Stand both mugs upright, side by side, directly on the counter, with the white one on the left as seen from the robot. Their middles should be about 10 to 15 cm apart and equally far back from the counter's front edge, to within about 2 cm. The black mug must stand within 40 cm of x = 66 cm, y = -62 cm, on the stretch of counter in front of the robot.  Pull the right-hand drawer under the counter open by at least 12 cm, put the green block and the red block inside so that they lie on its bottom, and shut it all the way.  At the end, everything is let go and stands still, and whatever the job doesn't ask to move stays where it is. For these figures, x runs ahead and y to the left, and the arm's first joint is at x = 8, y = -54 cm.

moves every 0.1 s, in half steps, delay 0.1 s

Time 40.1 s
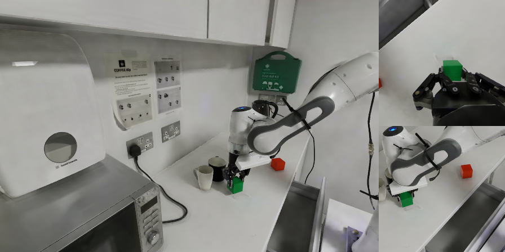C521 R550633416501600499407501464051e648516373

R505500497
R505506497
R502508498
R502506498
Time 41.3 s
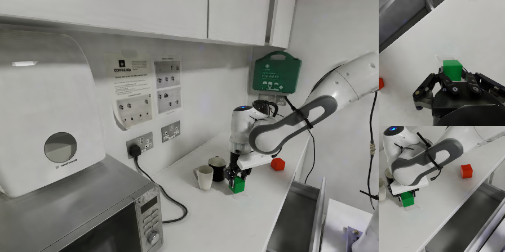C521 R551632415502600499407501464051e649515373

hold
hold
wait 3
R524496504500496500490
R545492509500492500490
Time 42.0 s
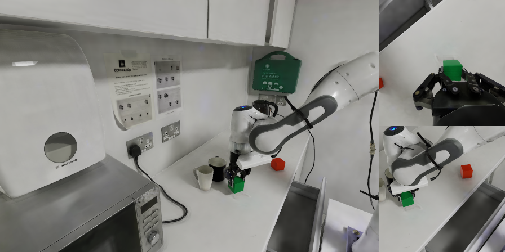C521 R550632415501600499407501464051e649515373

R590484518500484502490
R628474524500478502490
R661466529500474502490
R681460530502472502490
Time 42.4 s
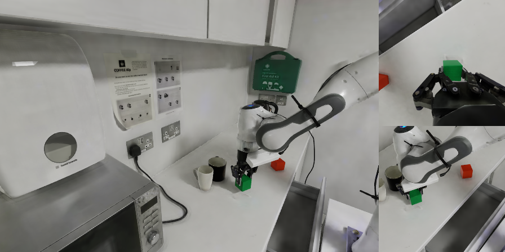C521 R559632418502600499409501458051e654514371

R692460526502472502490
R699462523502470502490
R701468521502468500490
R703472522502468498490
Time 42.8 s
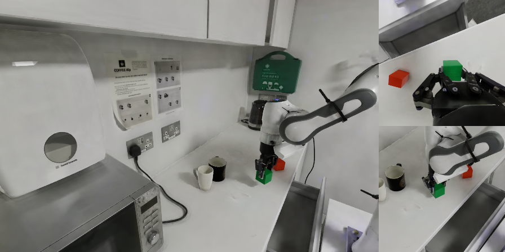C521 R588627425500600498416499445051e676512362

R701480523502468498490
R699484523502468498490
R695496522502468498490
R693504524502468498490
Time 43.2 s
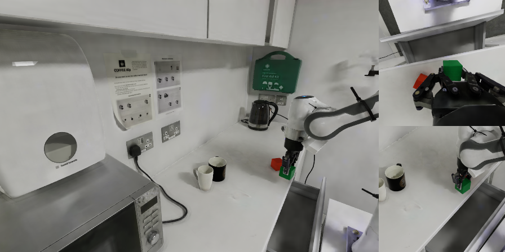C521 R616626430500600498426498433051e694517351

R667534520502472498490
R641560518502476498490
R595592511503482496490
R559614513505490497490
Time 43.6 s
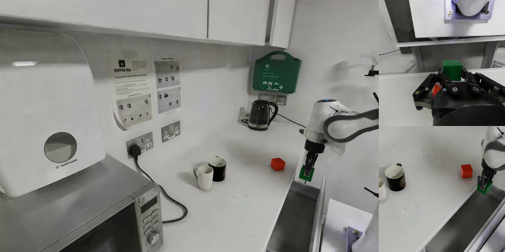C521 R638631433499600498435498424051e703522342

R532630515505494495490
R522638518503496492490
R519644521501498492490
R521646523500498490490
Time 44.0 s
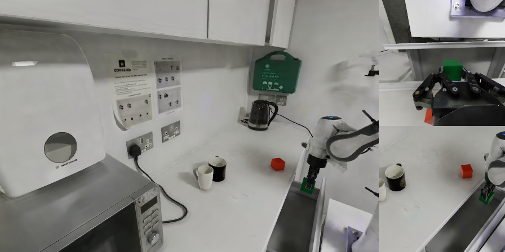C521 R643650432496600500438498422051e695518350

R520642525498498490490
R519640521498498488490
R519614519498498488490
R523588524500496486490
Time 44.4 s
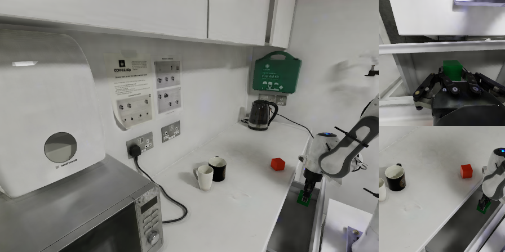C521 R642667432495600499437496422051e679512371

R522564530502494488490
R513550534504494490490
R503550533503494492490e393538564
R500554528501494494490
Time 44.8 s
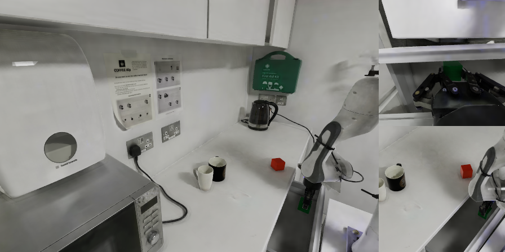C521 R645678431499600499437499423051e658515384

R500554526
R498552524
R494546523
R491540521
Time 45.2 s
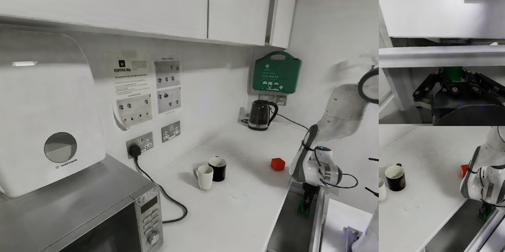C521 R646684432501600500438501422051e650519391

R487530520
R485520518
R485514518
R485510516
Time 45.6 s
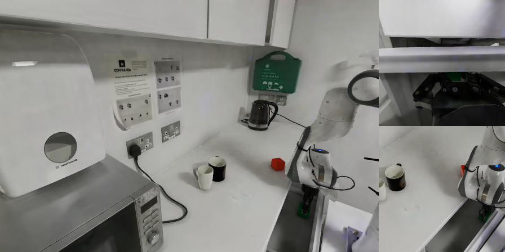C521 R647688433502600499438501421051e647522397

R485508516
R486508514
R488506512
R493506509
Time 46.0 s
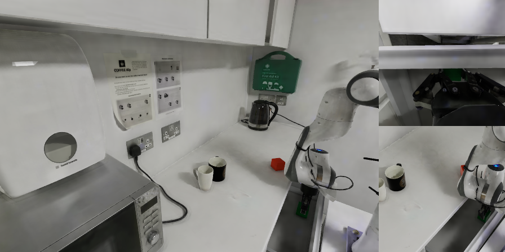C521 R646688434501600499439500421051e647523398

R497504504
hold
hold
hold
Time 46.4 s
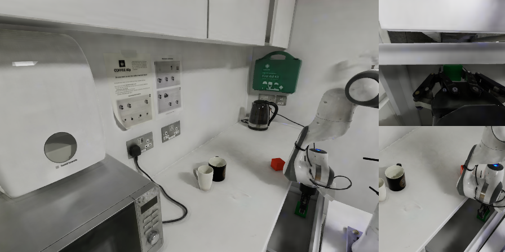C521 R645688435501600500439500421051e647523399

R500502498500500500518
R500502498500500500518
R500500498500500500524
R500498500500500500518
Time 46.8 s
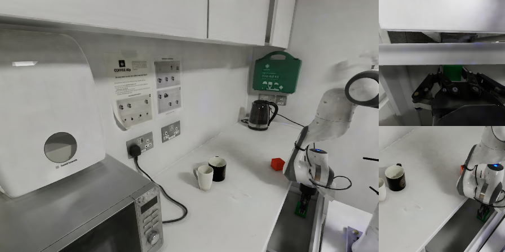C521 R645689435501600499439500421061e647523399

R500484500500500500509
R500470500
R498456498
R492442487
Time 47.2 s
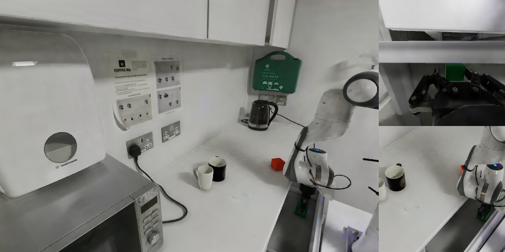C521 R647688437503600500440502420075e647523398

R488434476497504506500
R485432465497506508500
R482436457495506509500
R481442451494506511500
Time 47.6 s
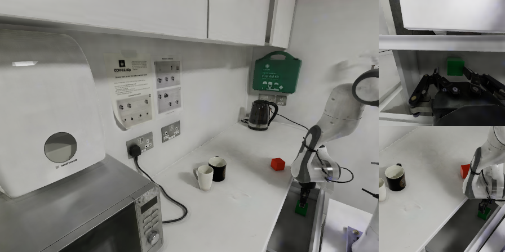C521 R648682441506600503441506420075e650519390

R480442448492506511500
R481438451492508511500e665468429
R485414455492508511500e693476394
R490390462494508511500
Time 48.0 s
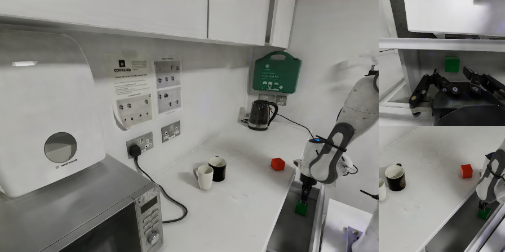C521 R647675439505600502441505419075e664515383

R489354468496508510500
R486326472498506510500
R483310477501506508500
R486304484503506507500
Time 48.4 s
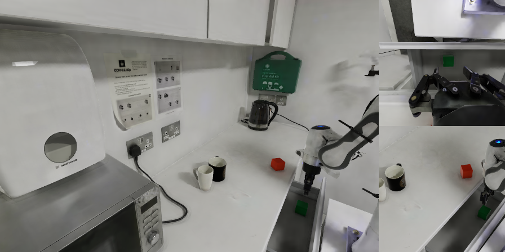C521 R646658438504600499440501420075e687514366

R483320495503514507500
R475336504501522504500
R467374519498540502505
R459406532496554499505
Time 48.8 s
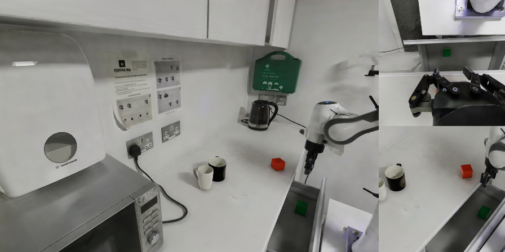C521 R643631441499600502435501424075e704521348

R448438549494566497508
R440458561491572495500
R436482571489572492508
R435500579489572490500
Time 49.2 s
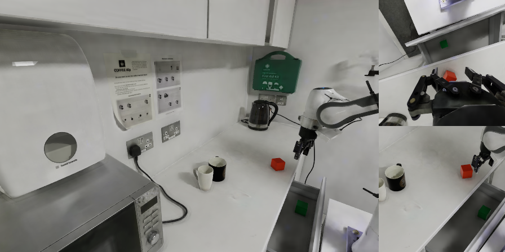C521 R636620448496600503417498444083e701519349

R432530585491558491500
R429554590493544491500
R441572578495528491500
R454580564495518491500
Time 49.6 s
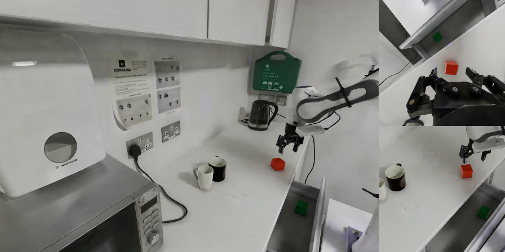C521 R625622462497600501404498472088e684513364

R473560540497512493500
R487534520499508496500
R497510506498506498500
R498496498
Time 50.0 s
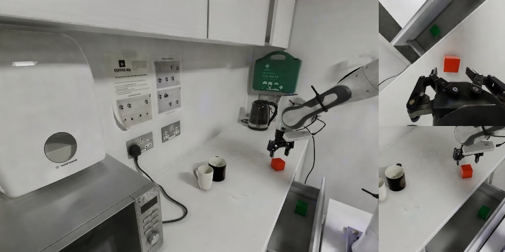C521 R620631469500600500403500476088e671512374

R499492492
R500494490
R500496488
R500496488
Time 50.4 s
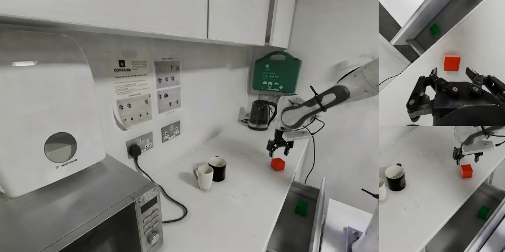C521 R620631470501600500403500476088e671513375

R502496488
R504496488
R505498491
R505498493
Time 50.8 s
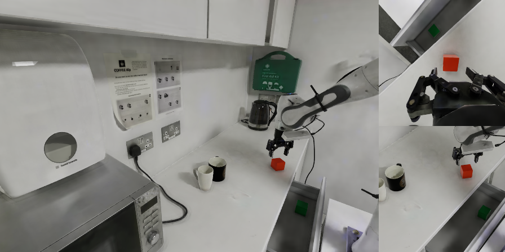C521 R620631469500600499402500478088e671512375

R505500495
R503502496
R502504498
R502504498
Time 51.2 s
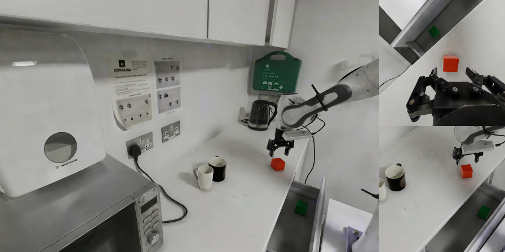C521 R620630468500600499402500478088e672512375

hold
hold
hold
hold
R498514500502506500491
